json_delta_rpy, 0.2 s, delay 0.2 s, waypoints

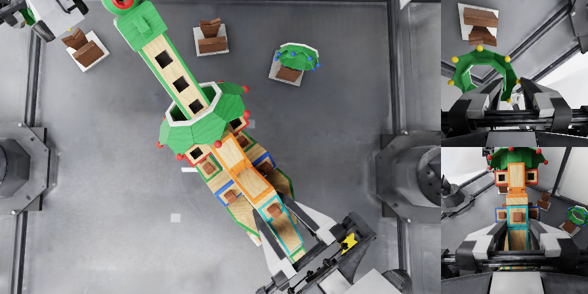R -48 -80 306, 72 59 -35, 63 -77 -1, 31. L 281 354 150, -6 37 -93, -75 59 29, 26. Camera -7 -11 712, 9 -1 -100, 2 -100 1

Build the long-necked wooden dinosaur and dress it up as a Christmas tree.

{"right": {"position": {"x": 0.3, "y": -0.9, "z": 0.2}, "rotation": {"roll": -0.6, "pitch": 0.3, "yaw": -0.3}, "grip": 0.00}, "left": {"position": {"x": -4.6, "y": -13.1, "z": 17.9}, "rotation": {"roll": 15.8, "pitch": -1.0, "yaw": -11.7}, "grip": 0.00}}
